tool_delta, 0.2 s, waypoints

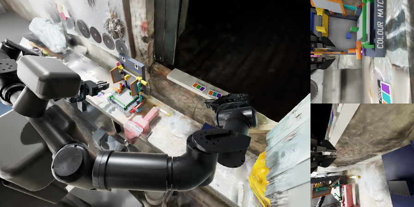R 261 641 532, -41 65 65, -82 5 -57, 6. L -289 682 706, 61 39 69, -75 1 66, 17. Camera 824, 0 77 64, 100 0 0

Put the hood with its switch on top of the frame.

R641557469470537475499 L499500499500500500501
